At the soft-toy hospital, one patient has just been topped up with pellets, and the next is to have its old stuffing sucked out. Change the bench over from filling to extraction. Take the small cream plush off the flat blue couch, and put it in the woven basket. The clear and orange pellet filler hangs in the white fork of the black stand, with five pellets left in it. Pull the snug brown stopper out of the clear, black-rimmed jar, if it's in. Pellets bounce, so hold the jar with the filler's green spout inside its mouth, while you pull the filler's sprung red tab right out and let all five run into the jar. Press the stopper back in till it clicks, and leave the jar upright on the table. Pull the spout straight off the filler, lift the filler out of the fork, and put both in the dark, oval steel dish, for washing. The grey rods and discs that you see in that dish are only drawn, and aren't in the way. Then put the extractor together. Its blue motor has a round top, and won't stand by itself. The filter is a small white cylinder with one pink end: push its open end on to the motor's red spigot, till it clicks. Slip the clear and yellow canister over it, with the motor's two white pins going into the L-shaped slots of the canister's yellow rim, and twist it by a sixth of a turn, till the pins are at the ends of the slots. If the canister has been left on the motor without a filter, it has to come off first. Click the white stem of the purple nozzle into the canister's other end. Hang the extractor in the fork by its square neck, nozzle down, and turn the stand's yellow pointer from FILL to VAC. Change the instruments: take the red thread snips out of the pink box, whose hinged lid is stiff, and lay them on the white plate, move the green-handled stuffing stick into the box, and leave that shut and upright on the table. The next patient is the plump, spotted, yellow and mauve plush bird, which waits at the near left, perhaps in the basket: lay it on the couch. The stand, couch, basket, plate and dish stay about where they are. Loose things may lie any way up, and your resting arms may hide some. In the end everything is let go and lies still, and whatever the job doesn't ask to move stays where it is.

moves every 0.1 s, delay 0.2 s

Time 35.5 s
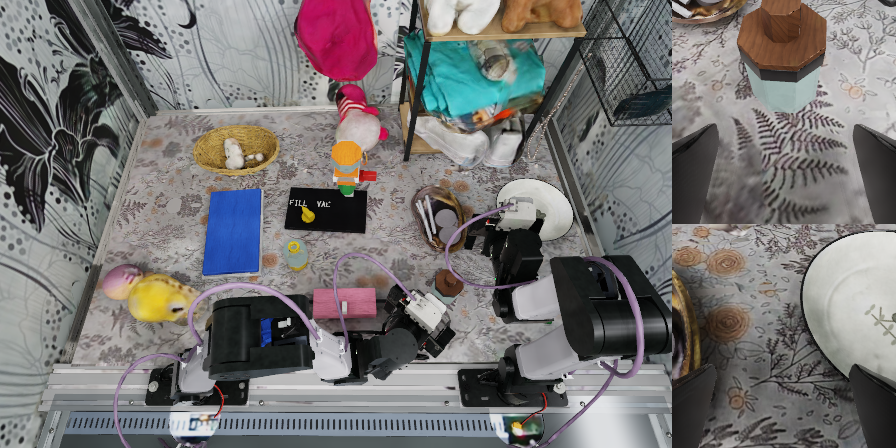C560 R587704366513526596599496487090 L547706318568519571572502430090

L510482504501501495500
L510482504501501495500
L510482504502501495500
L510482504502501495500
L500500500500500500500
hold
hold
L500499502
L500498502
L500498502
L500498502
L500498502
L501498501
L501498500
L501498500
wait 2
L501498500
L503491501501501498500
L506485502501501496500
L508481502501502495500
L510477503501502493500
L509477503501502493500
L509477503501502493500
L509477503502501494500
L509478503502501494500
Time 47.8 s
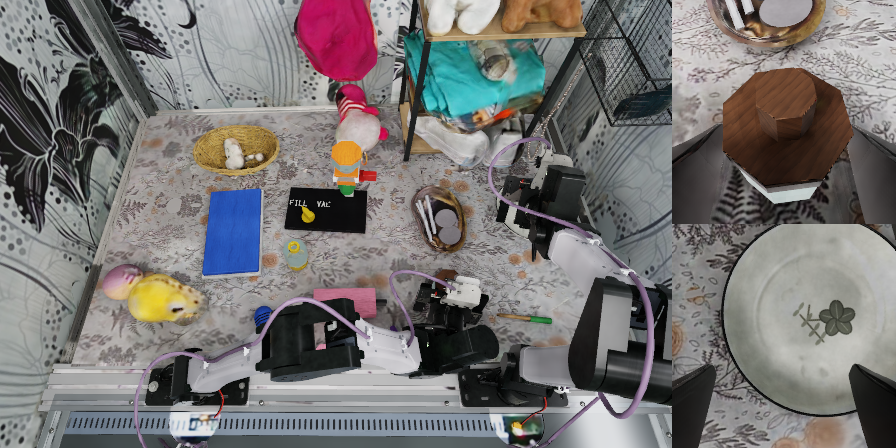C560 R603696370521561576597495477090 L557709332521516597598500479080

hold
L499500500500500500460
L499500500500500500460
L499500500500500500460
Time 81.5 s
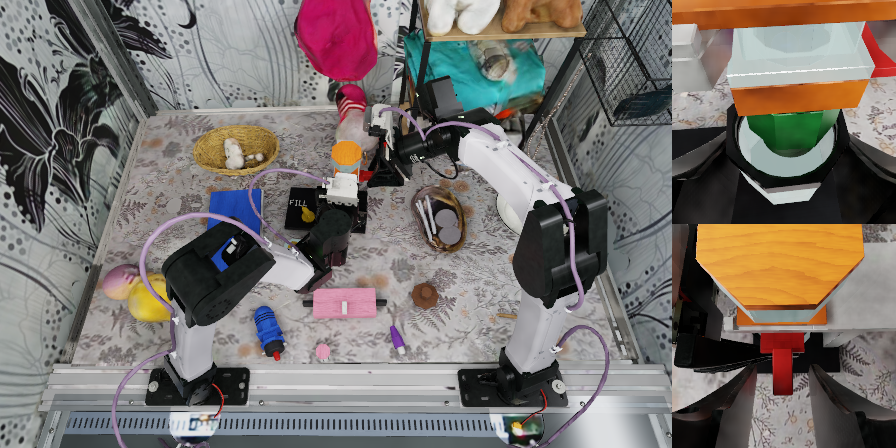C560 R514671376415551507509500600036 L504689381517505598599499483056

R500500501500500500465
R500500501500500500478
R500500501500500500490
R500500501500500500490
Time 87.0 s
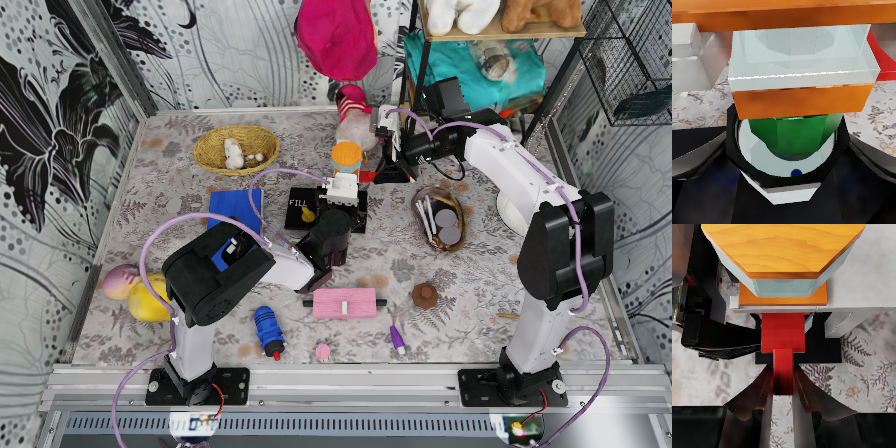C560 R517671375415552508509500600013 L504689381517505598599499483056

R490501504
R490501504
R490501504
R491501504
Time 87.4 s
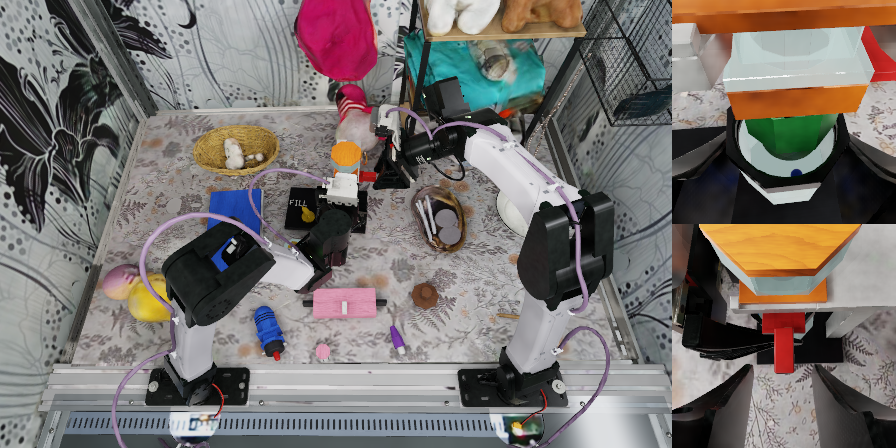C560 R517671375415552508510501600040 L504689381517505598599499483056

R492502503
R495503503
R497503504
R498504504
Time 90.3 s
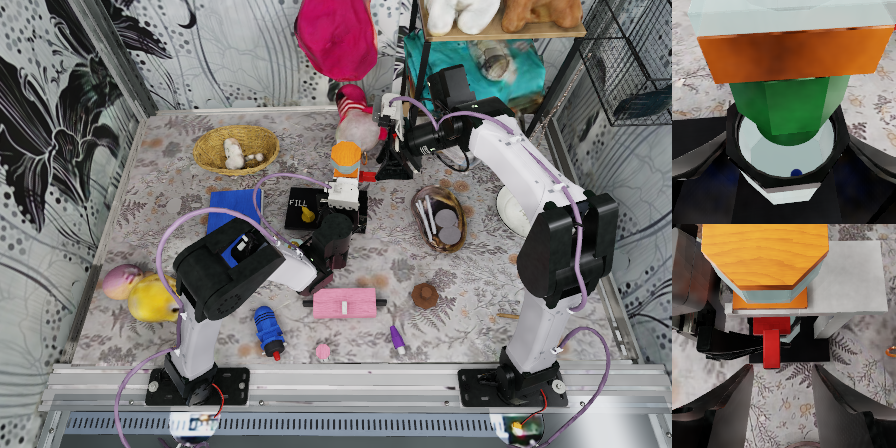C560 R520664377415552510511499599040 L503693381516505598599500484056

R506494489497497501500 L500502459499503499490
R504499490496497502500 L509493471500505497490
R503498492497497502500 L516491481499508497490
R502497493498498502500 L524496483496511499490
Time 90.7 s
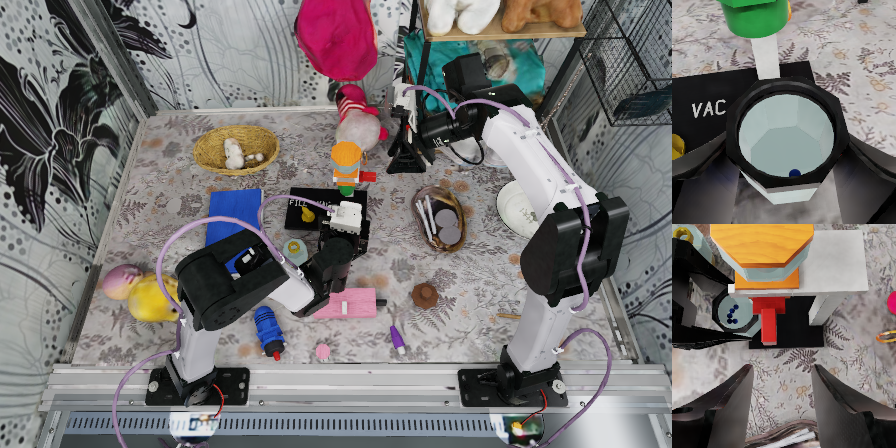C560 R523661377416553510511498599040 L505698369522509597597503478056

R501497494498498502500 L532500483494515501490
R501497495499498502500 L540501482493518502490
R502497496499498502500 L545499484493519501490
R502497496499498502500 L545498485493519501490
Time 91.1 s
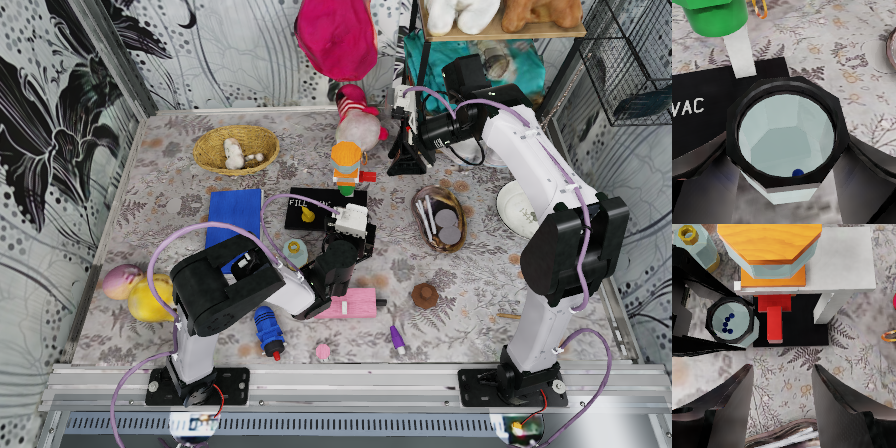C560 R523661376416553509510499599040 L512698366531513594595503469056

R502497496499498502500 L545499484493520501490
R502497495498498502500 L544501483493520502490
R502497496498498502500 L544503482493520503490
R501497496499499502500 L540510482493518503490
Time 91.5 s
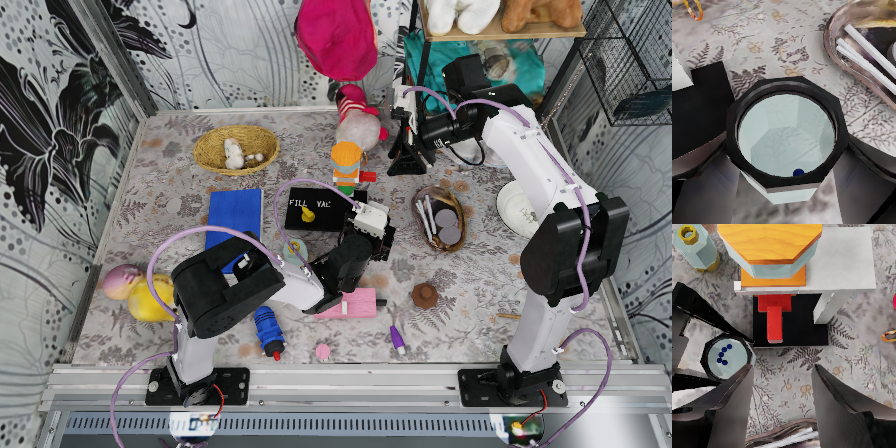C560 R523661376416553509510499600040 L524697364546518587588501453056

R501497497 L535517483493516503490
R501498498 L525523485494512503490
R501498498 L515529488495508504490
R501498498 L509527490496505503490
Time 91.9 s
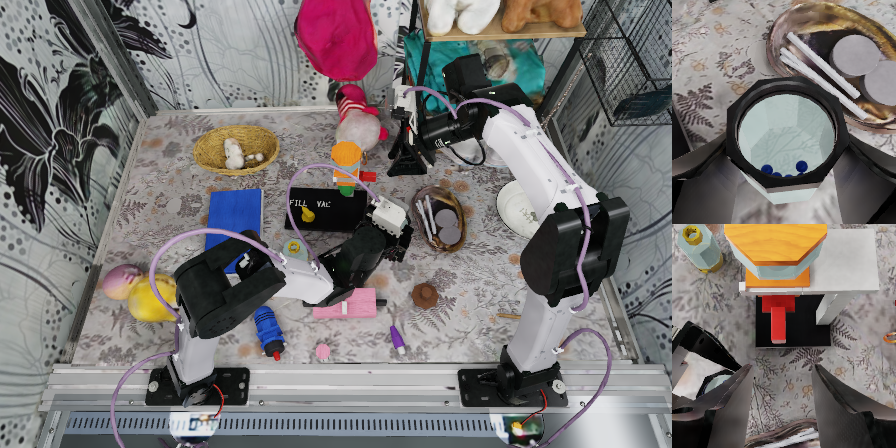C560 R523661375415553508509500600040 L533697362557521579581500442056

R501498498 L507521492498503501490
R501498498 L507515493499503499490
R501499498 L507510494500502498490
R501499498 L508507494500502497490
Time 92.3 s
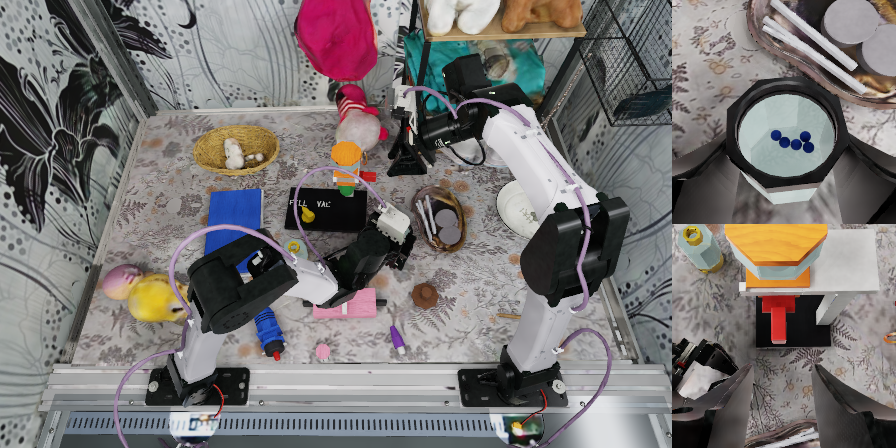C560 R523660375415552508509500600040 L534705361559528576579501439056

R502500499 L507507494500502497490
R502500499 L507508494500502497490
R502500499 L507507494500502497490
R502500499 L506505494
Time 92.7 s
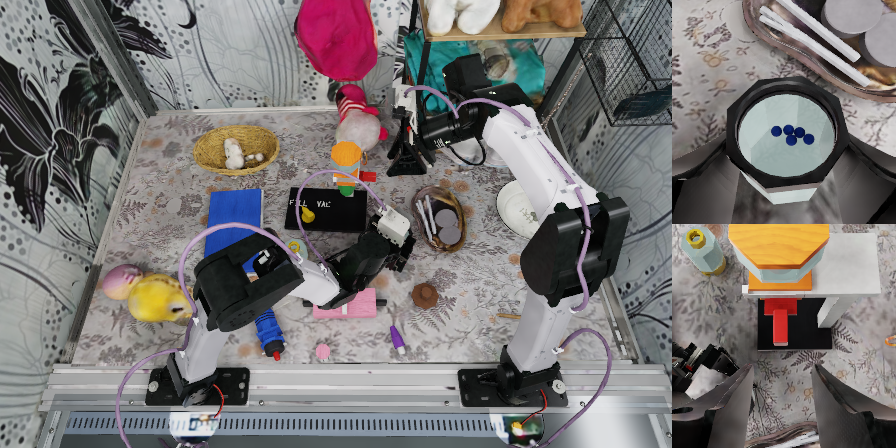C560 R523660375415552507509500600040 L534707361559527576579501438056

R502500499 L506503494
R502500499 L506502494
R502500499 L505503494
R501501498 L505503494
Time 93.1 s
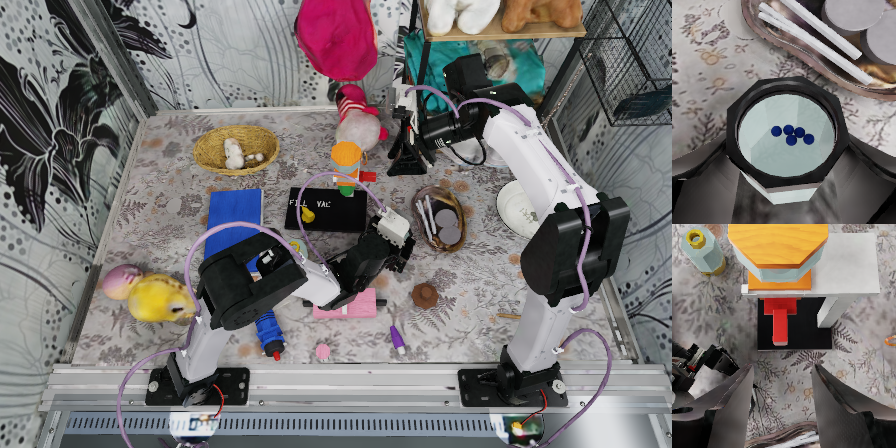C560 R523660375415551507509500600040 L535708361559527576579501438056

R500501498 L505503494
R500501498 L505503494
R500501498 L505503494
R500501498 L505503494
R500501498 L504503494
R500501498 L503501495
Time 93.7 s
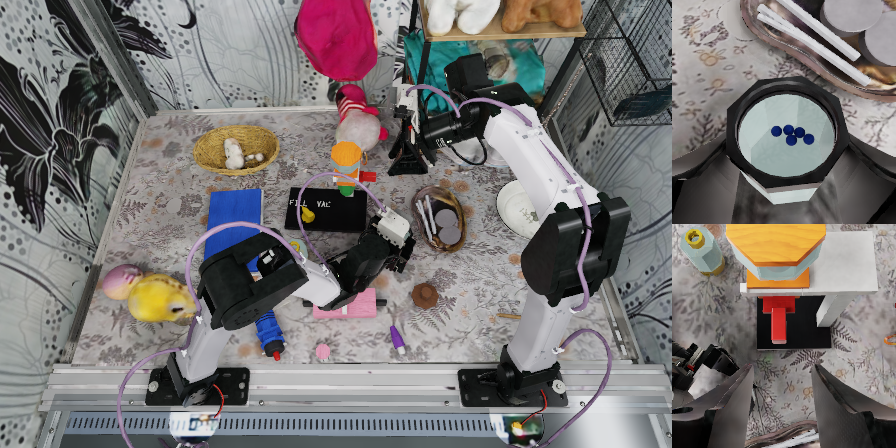C560 R523660375415551508509500600040 L535708360560526576578500438056

R500501498 L501502497
L499502499
L499502499
L498502499
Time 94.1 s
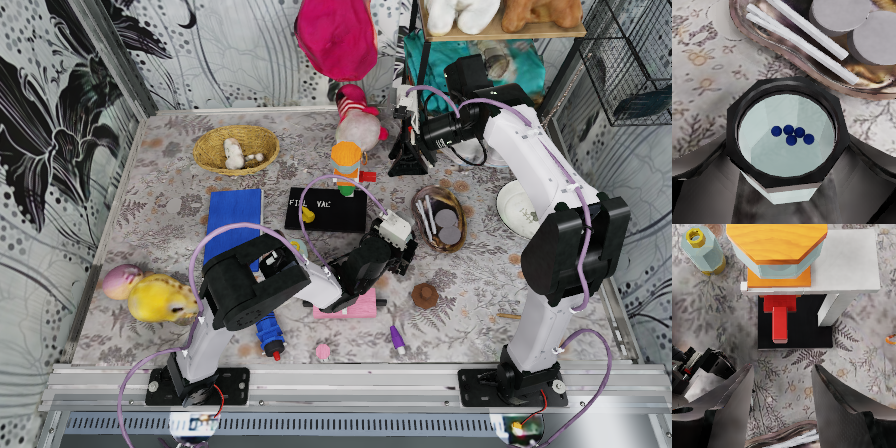C560 R524661375415552507509501600040 L536708359561525575578499437056

R500498499 L498502499
R500498499 L498502499
R500498499 L498502499
R500498499 L498502499
R500498499 L498502499
R500498499 L498502499
R500498499 L498502499500500501526
L498502499500500501526
L498502499500500501524
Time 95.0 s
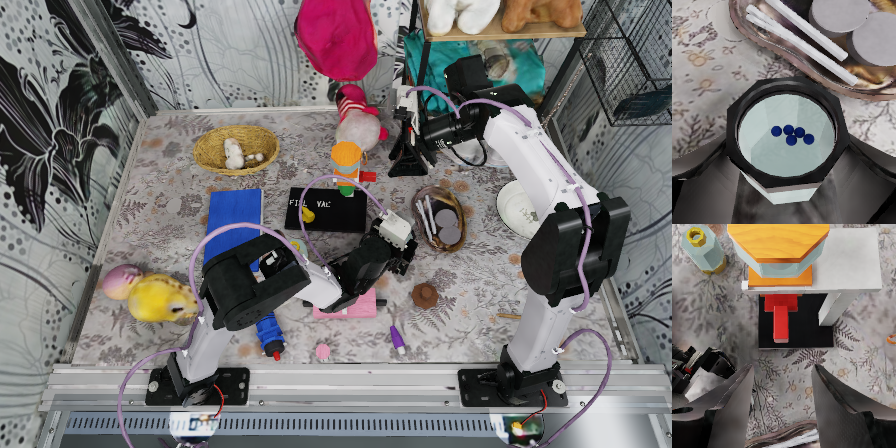C560 R524660375415552507509501600040 L536708359561525575578499437056

L498504499
L497505499
L497506499
L497506498
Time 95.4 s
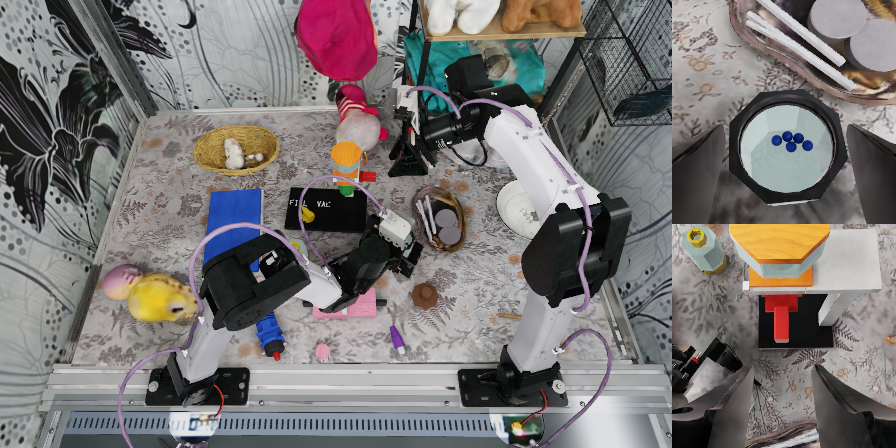C560 R524660375415551507509501600040 L537707360562524575578498437081

L497506499
L497506499
L497506499
L497506499
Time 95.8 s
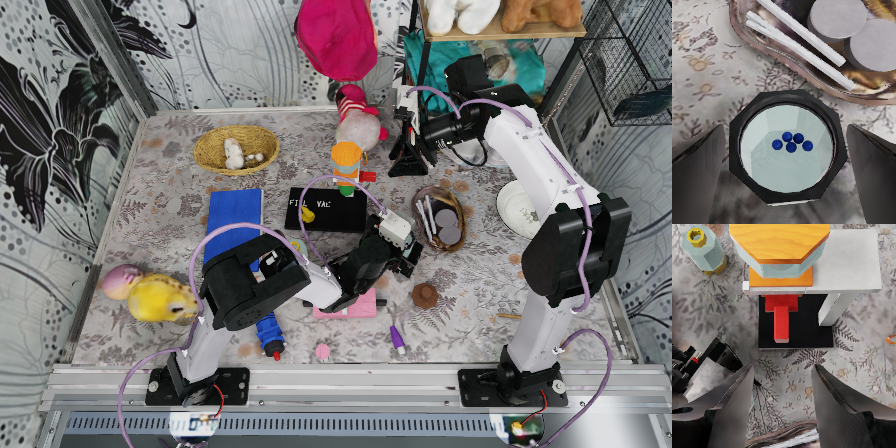C560 R524660375415551507509501600040 L537707360562524575578498437081

L495495496
L493485493
L486476485
L481465478
L470458481500497500500
L461458488500494501500
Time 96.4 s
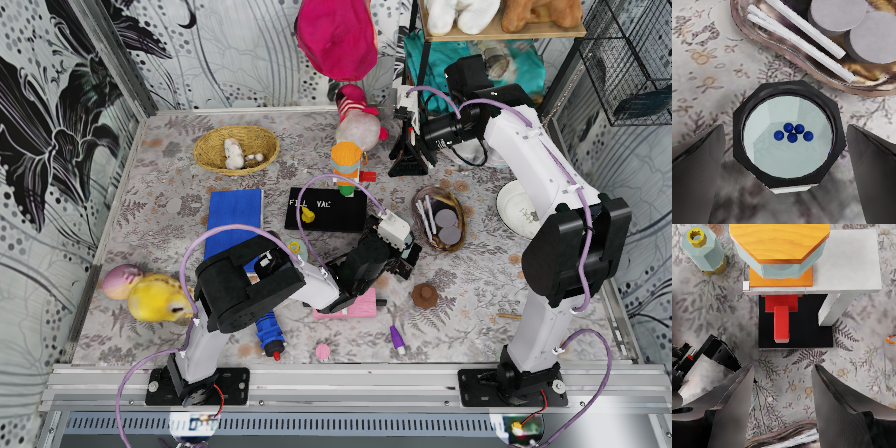C560 R524660375415551507509501600040 L535705357562526574577499437081

R505511485500497491513 L445463505499488502500
R511522470501494483513 L435467517498483503500
R520535452502492472524 L425472528497480503500
R524544441503490463516 L419477533497477504500
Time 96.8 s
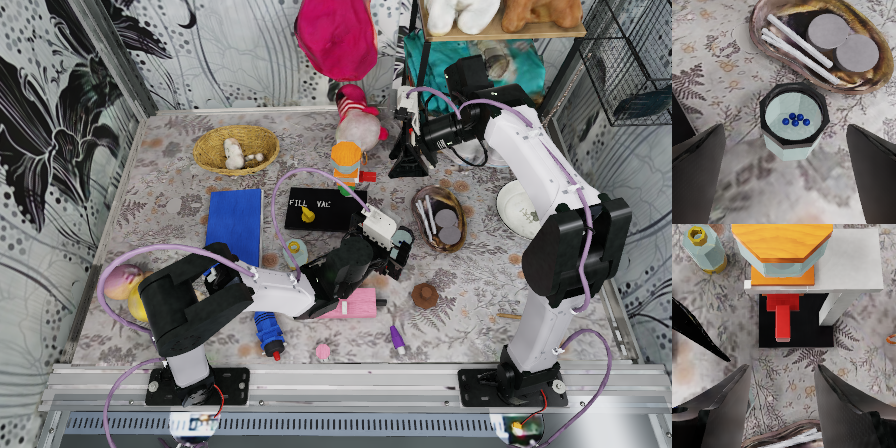C560 R524661374415553507508500600048 L526690353561522576578498438081

R527548436505489458527 L417489532496477505500
R531550438506489456516 L417500530496478505500
R536552442506490455518 L419512529495479505500
R538552446506491454508 L420518527495479505500
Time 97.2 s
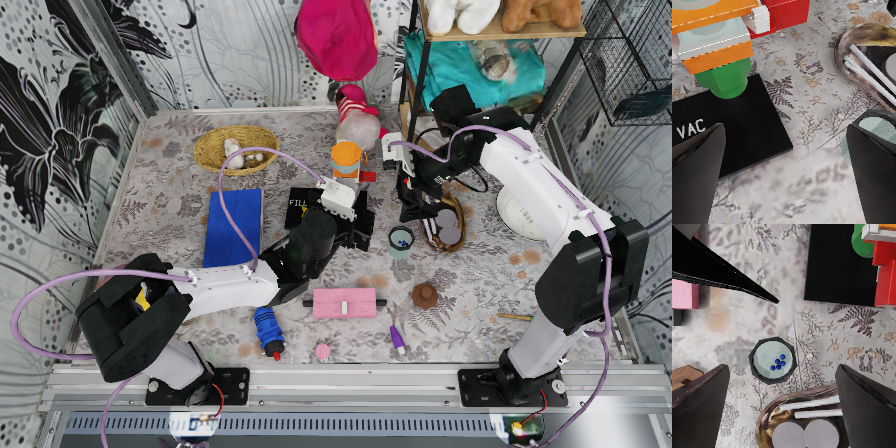C560 R529671354433575499496497600077 L505679363545521587589497455081

R538549450507491455506 L433517522496482503500
R538546453507492456500 L445512517497485502500
R535537462507495462500 L465506509499491501500
R531529472508498467500 L480501503500495500500
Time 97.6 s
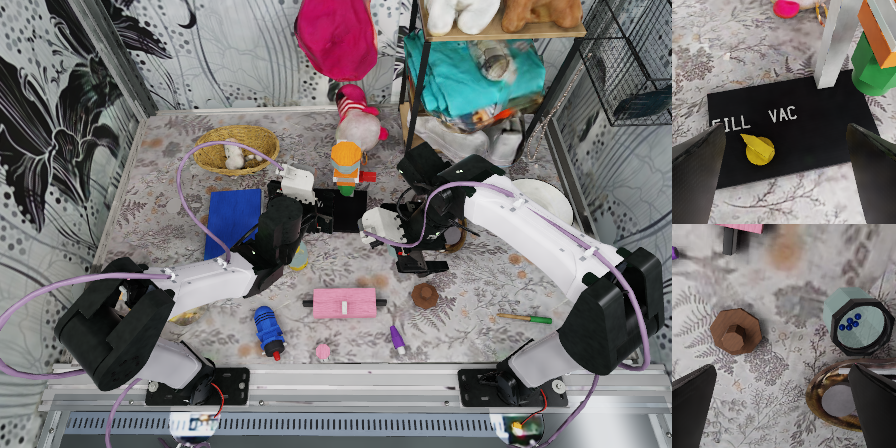C560 R537687331472596494477499597090 L482683373524525594597499476081

R523517488507501477500 L490500499
R517508499506503485500 L493499499
R511502506505504491500 L493498499
R509501506504504493500 L493498499
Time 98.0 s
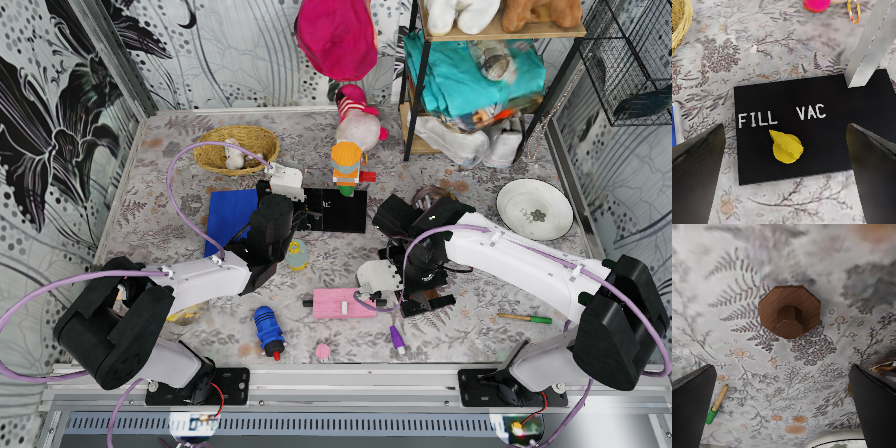C560 R542694322493600497471501596090 L478684374521526594598499479081

R507502505503503494500 L493498499
R507502504503502494500 L493498499
R506502504503502495500 L493498499
R506502504503502495500 L493498499
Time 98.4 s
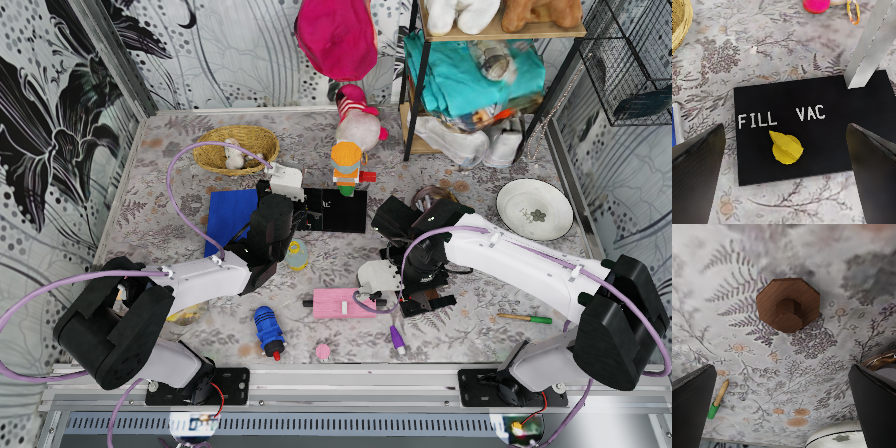C560 R543694323495600498472500596090 L478684374521526594598499479081

R506502504502502495500 L493498499
R506502504502502495500 L493499499
R506502504502502495500 L495500500
R506502504502502495500 L497501500
R506502504502502495500 L498501500
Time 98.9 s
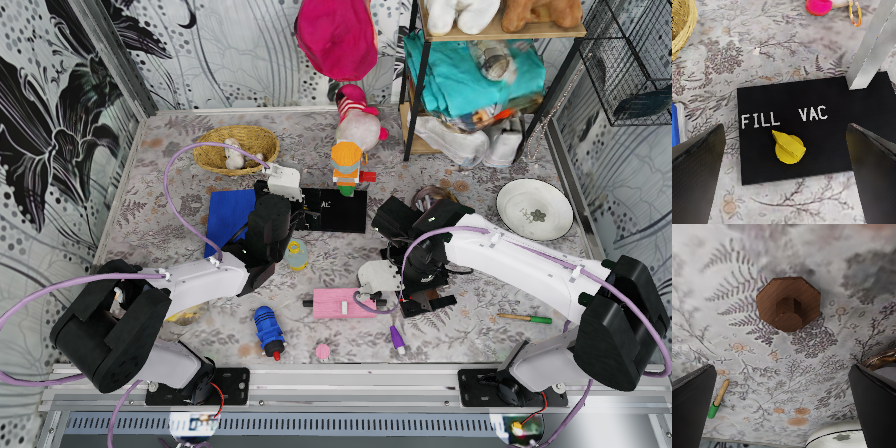C560 R543694323495600499473500596090 L477683374520525595598499479081

R506502504502502495500 L498501500
R506502504503502495500 L498502500
R506502504503502495500 L498502500
R505502504502501495500 L498501500
R504502503501501496500 L498501500
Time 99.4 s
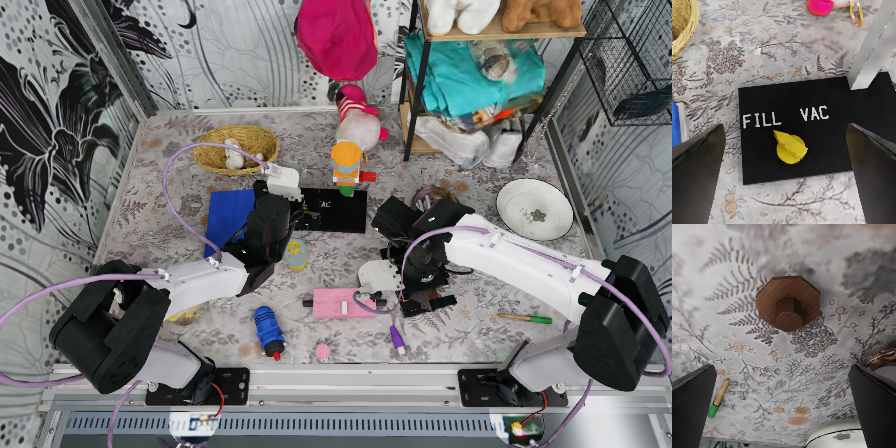C560 R543694323496600499473499596090 L477683374520525595598499479081

R504502502501501496500 L498501500
R503502502501501496500 L498502500
R503502502501501496500 L498501500
R503502502501501496500 L499501500
R503502502501501496500
R503502502501501496500
R502502502501500497500
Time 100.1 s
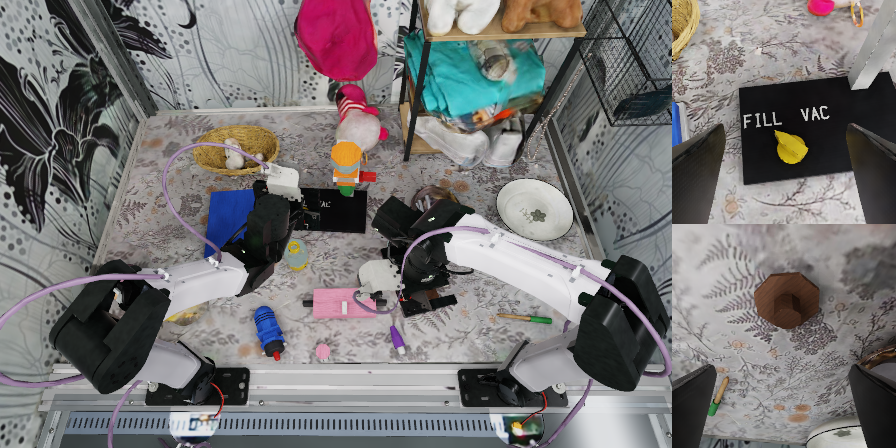C560 R544694323497600500474499596090 L477683374520525595598499480081

R502502501
R501502501
hold
R500502500
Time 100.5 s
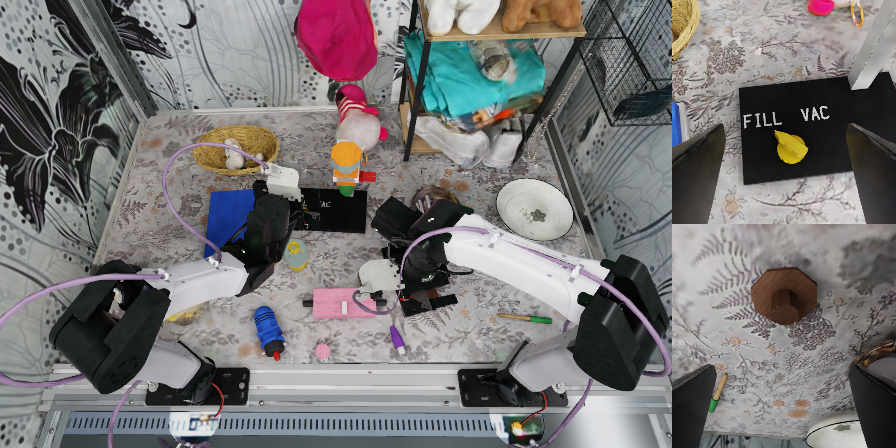C560 R544694324498600502474498597090 L477683374520525595598499480081

hold
R500502500
R500502500
R500502500
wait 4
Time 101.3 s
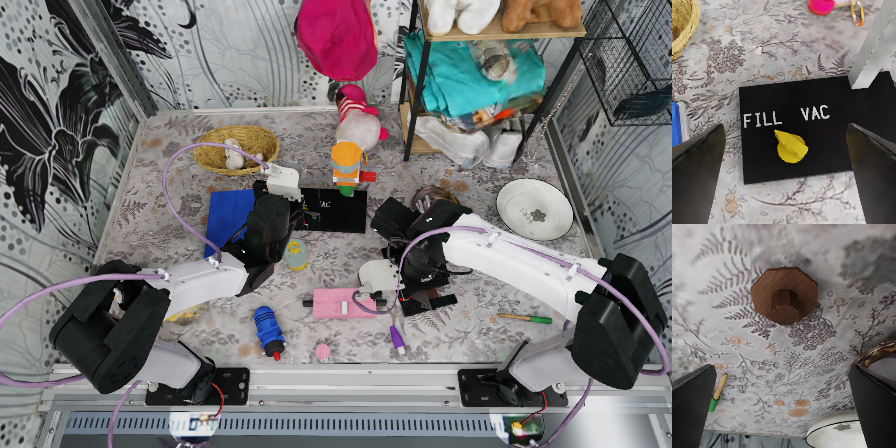C560 R544694324499600501474499597090 L477683374520525595598499480081

hold
R500513501500497499460
R500523501500496499460
R500526501500495499470
R499526503500495500500
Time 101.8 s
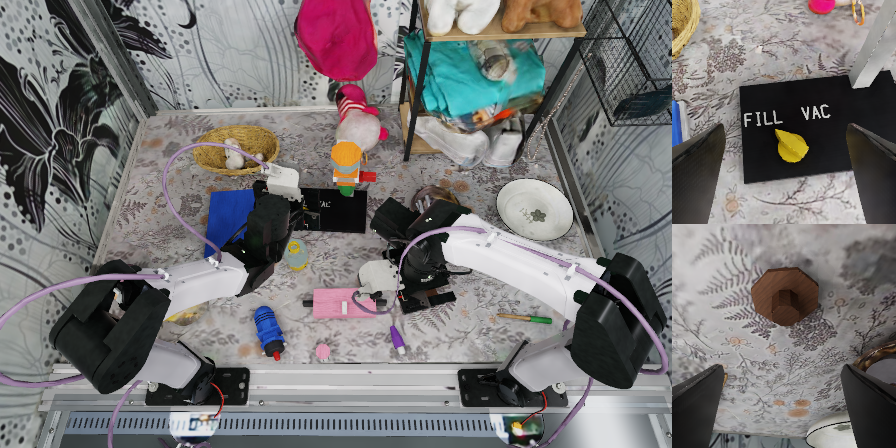C560 R545696324500600501474499596066 L477683374520526595598499480081

R496521505502495502500
R496519505502495502500
R497518504502496502500
R497515504501497501500
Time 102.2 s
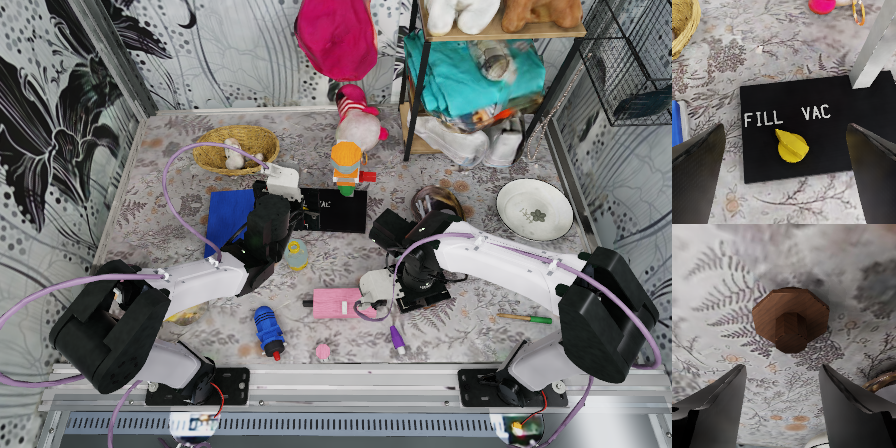C560 R545703323501600500470501595049 L477683374520526595598499480081

R497513504
R497512503
R498512502
R499512501
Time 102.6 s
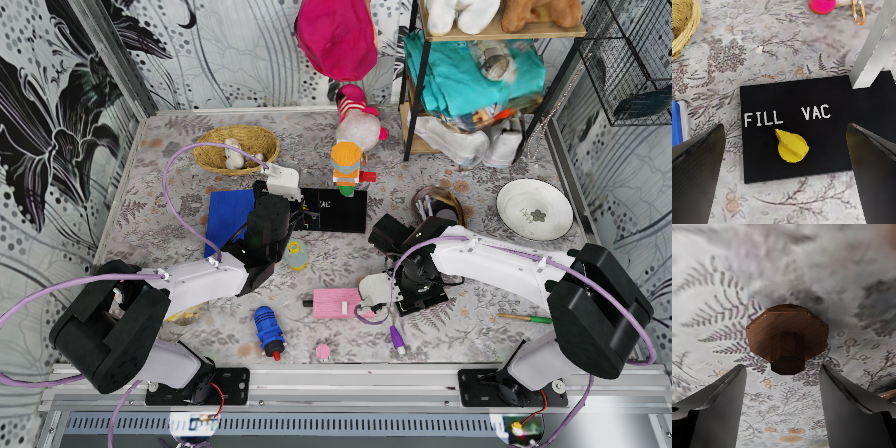C560 R545707324501600500468500595049 L477683374520526595598499480081

R499510501
R499507501
R499504501
R500503501
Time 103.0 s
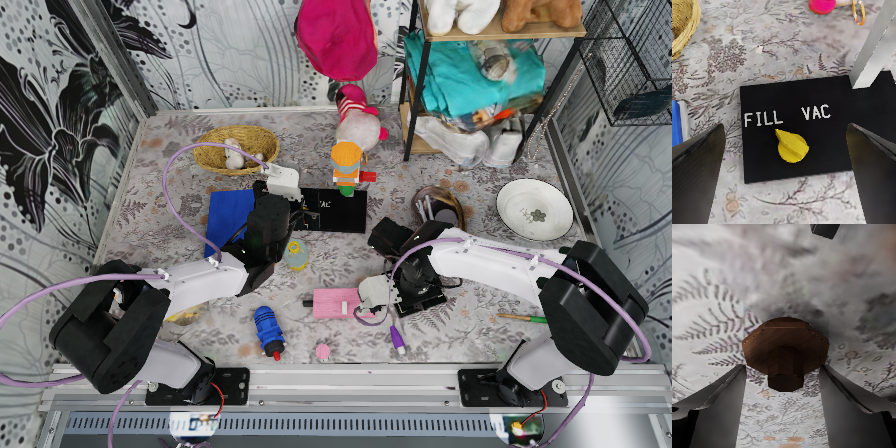C560 R545710324501600500468500595049 L477683374520526595598499480081

R501503500
R501502500
hold
hold
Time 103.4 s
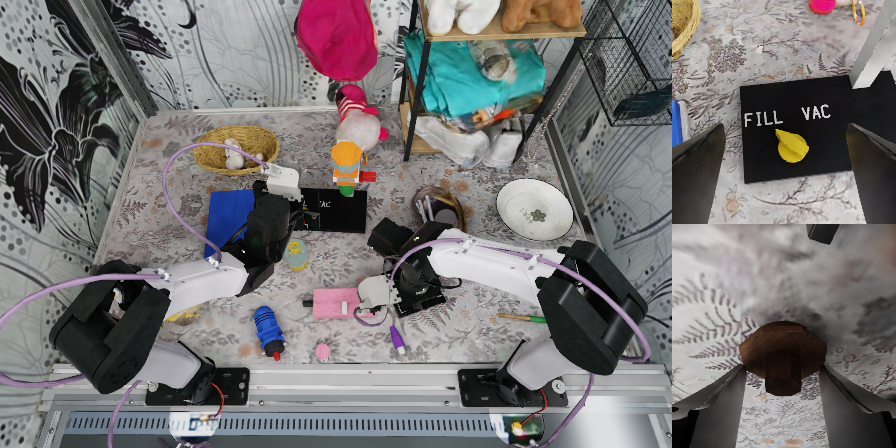C560 R544710324501600501468500595049 L477683374520526595598499480081

hold
hold
hold
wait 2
R501501500500500500460
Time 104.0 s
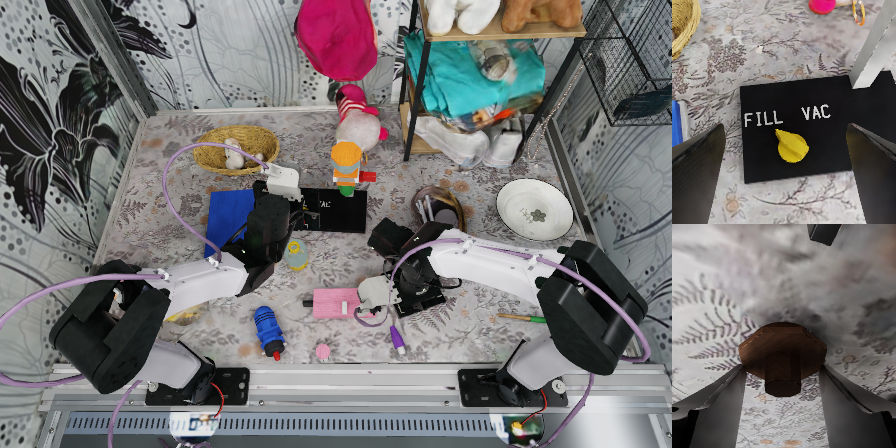C560 R544711324500600501467500594049 L477683374520526595598499480081

R500500500500500500460
R500500500500500500463
R500500500500500500480
R500500500500500500480
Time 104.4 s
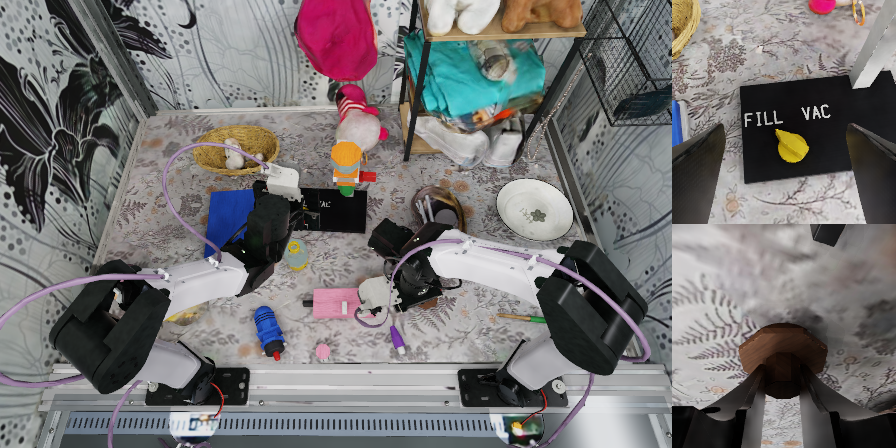C560 R544711324501600501467500594022 L477683374520526595598499480081

R500500500500500500480
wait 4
R501483500
R501466500500501501490
R511448504501511503490
R519433511502522507490
R532427515503535510490
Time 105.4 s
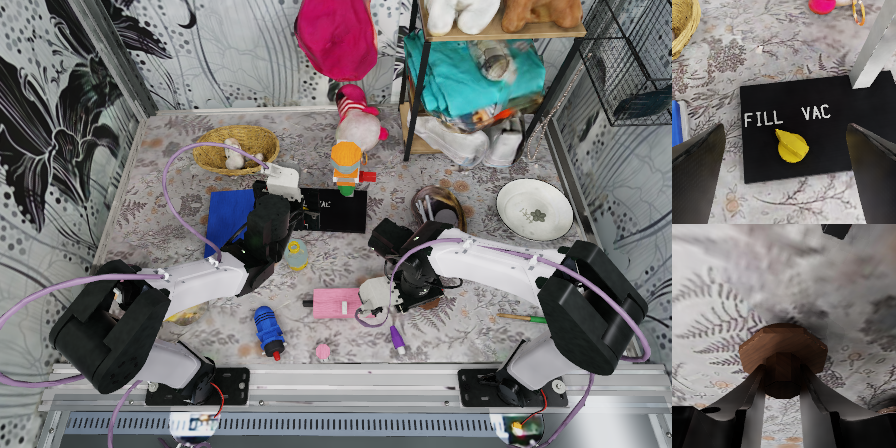C560 R545707324502600499467501594022 L477683374520526595598499480081

R544430515501544511490
R540439511499548510490
R532446510497549510490
R512458512496550509490
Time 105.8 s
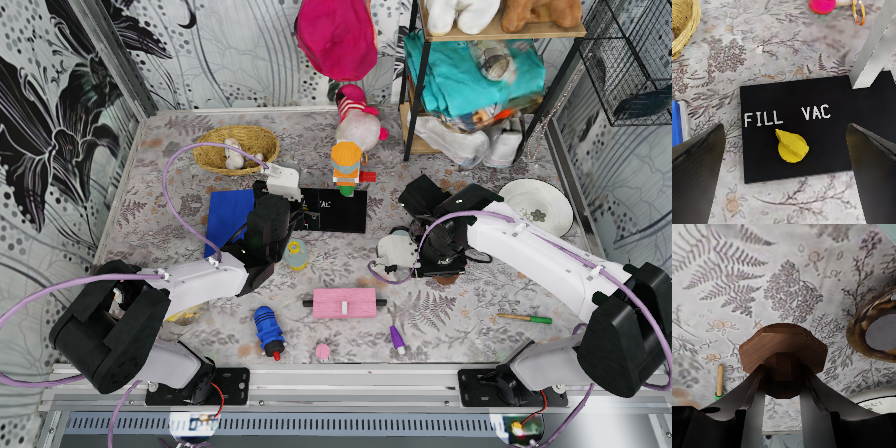C560 R554690332494600507498493600022 L477683374520526595598499480081

R499468516496552508490
R482484519493554506490
R473493523493555504490
R463498527493557502490
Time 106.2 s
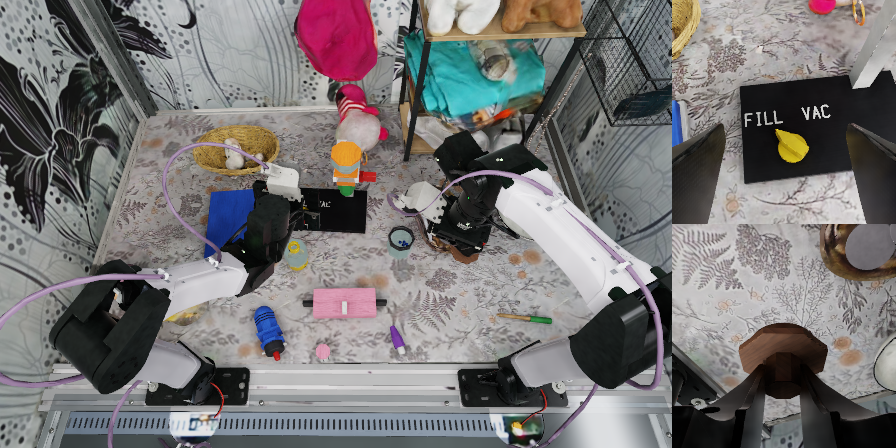C560 R558678338492599509548496587022 L477683374520526595598499480081

R458500529494558501490
R454501529494558499490
R453502528494558499490
R460503524495552498490
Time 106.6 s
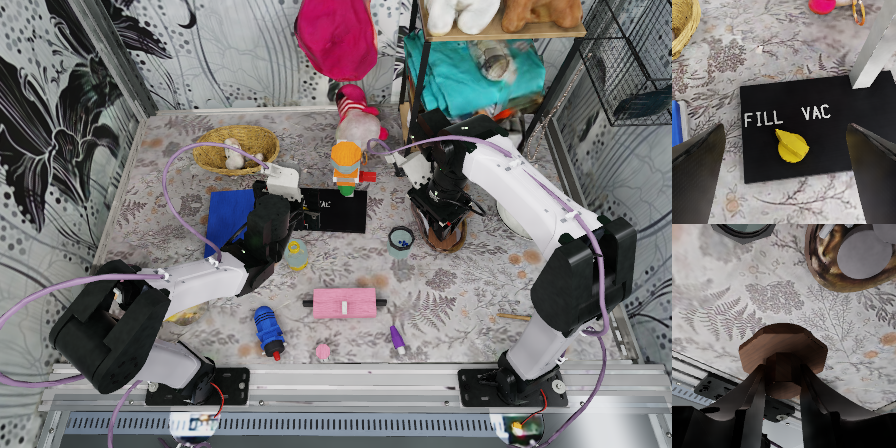C560 R549680347495600505581501558022 L477683374520526595598499480081

R466506520496547498490
R480512510497533498490
R488518505499522498490
R495512502501513499490
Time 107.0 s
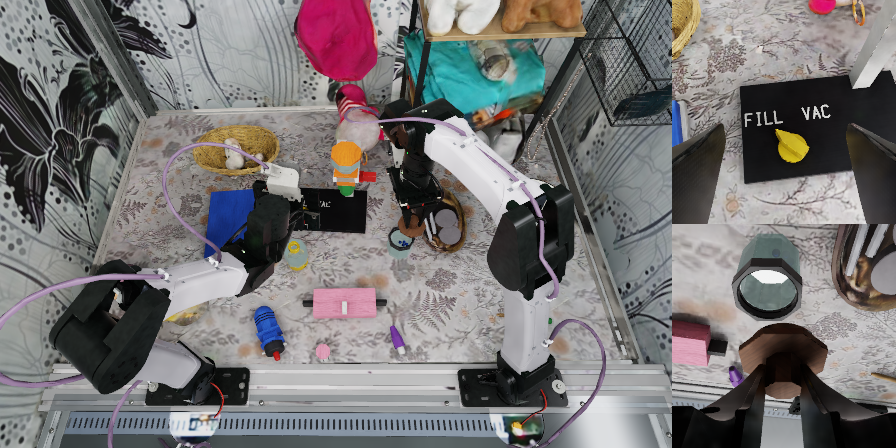C560 R536685356499600500599501517022 L477683374520526595598499480081

R497507502502508500490
R497501503502505500490
R497497503503504500490
R498497502502503500490
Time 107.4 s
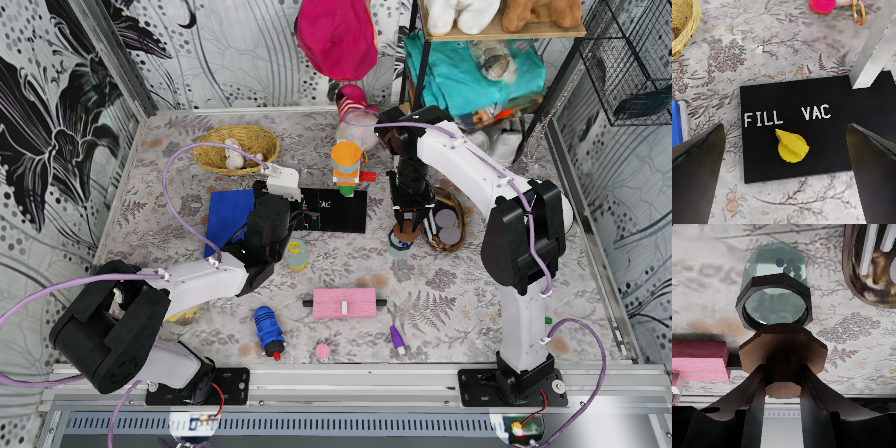C560 R535690355500600497600500504022 L477683374520526595598499480081

R499497502502502500490
R499497502
R499497501
R499496501
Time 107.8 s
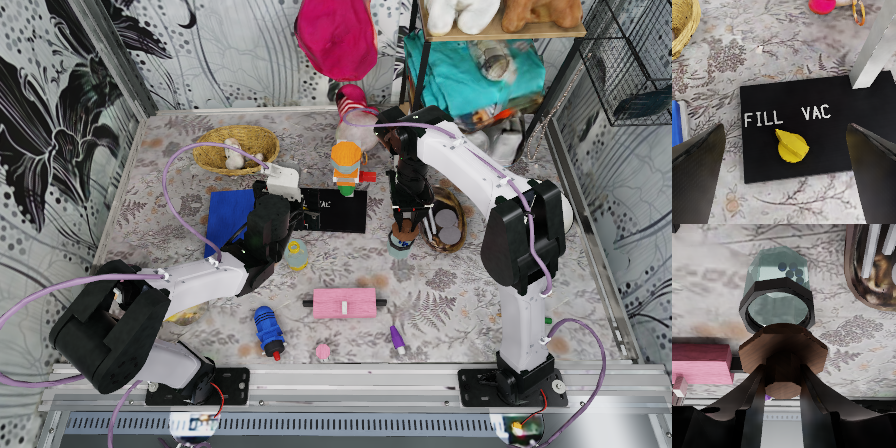C560 R534690356500600498600500503022 L477683374520526595598499480081

R499497501
R499497501
R499497501
R499496501
R499496501
R498502501502499500490
R497507502502496500490
R498507502501496500490
R497507503501495500490
R497508503501495500490
R497510503501494500490
R498508501501495500490
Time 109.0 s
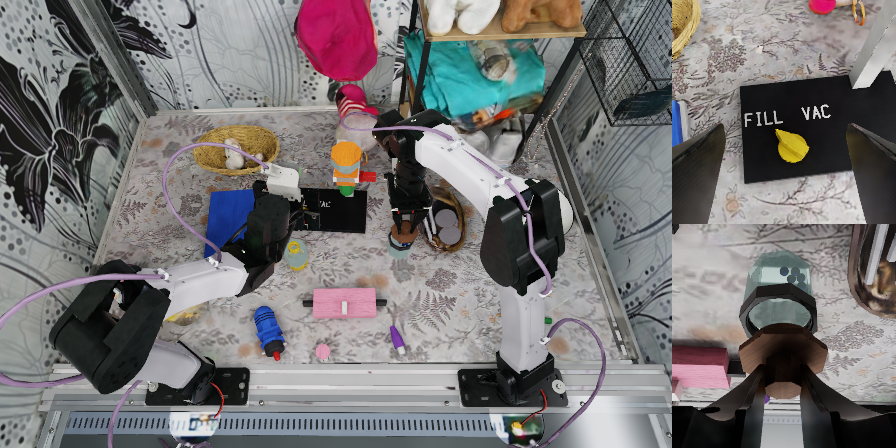C560 R534692356500600498600500507022 L477683374520526595598499480081

R498505502501497500490
R498501502
R498500502
R498500501
